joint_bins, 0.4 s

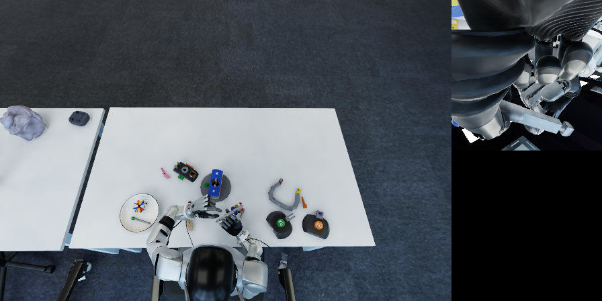R joints 21 2 -4 -5 62 56 44, 216 -44 161, 48 -4 88, 62 72 -31, 13, tips -41 79 127, -39 106 126, -32 75 77, -47 78 73, -57 81 60. L joints -18 32 -37 23 46 -69 46, 210 2 177, -34 -93 -14, 34 -26 90, 29, tips 13 75 132, 11 118 130, 14 81 76, 29 84 75, 42 84 66. Camera -6 -28 1121, 48 2 -88, 8 -100 2

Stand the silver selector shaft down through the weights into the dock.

129 128 129 127 130 127 126 0 128 128 128 128 128 128 128 128 128 128 128 128 128 128 128 128 128 128 128 128 128 128 81 128 128 128 128 128 128 128 128 128 128 128 128 128 128 128
